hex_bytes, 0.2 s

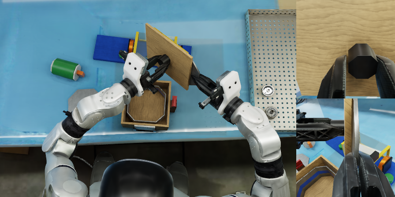R 118 740 234, -68 25 69, 73 18 65, 4. L 38 754 284, 73 19 66, 68 -24 -69, 26. Camera 955, 0 97 24, 100 0 0

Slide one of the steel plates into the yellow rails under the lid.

7FA8047FF8067F47F1CCC80D8027FF800800800FFF
